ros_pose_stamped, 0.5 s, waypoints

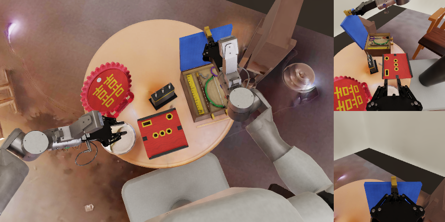R 512 -260 292, 95 -7 -31, -7 -100 0, 0. L 342 100 270, -4 -82 -58, -100 6 0, 23. Camera 141 28 1176, 22 -8 -97, -35 -94 0
right_pose: {position: {x: 0.5123, y: -0.2595, z: 0.2921}, orientation: {x: 0.809, y: -0.029, z: 0.586, w: 0.022}}
right_gripper: {position: 0.0000}
left_pose: {position: {x: 0.3424, y: 0.1001, z: 0.2703}, orientation: {x: 0.610, y: -0.645, z: 0.317, w: 0.334}}
left_gripper: {position: 0.0233}

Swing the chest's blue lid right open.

right_pose: {position: {x: 0.5234, y: -0.2603, z: 0.2923}, orientation: {x: 0.809, y: -0.030, z: 0.586, w: 0.020}}
left_pose: {position: {x: 0.3424, y: 0.1003, z: 0.2702}, orientation: {x: 0.610, y: -0.645, z: 0.317, w: 0.334}}
left_gripper: {position: 0.0238}
